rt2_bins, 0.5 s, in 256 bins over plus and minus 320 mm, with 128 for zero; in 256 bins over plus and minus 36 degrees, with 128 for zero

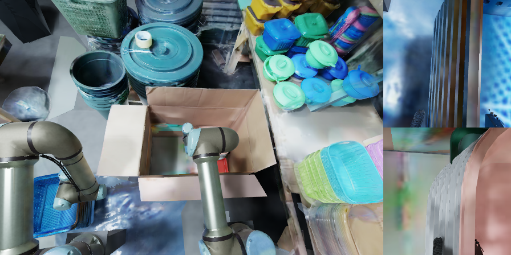R 638 -208 219, 7 -25 -97, 0 -97 25, 25. L 256 520 279, -28 10 -96, -16 98 15, 55. Camera 139 5 1574, 41 -14 -90, -5 -99 13

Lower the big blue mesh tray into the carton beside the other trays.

0 128 128 114 128 128 128 254 128 128 128 128 128 128 255
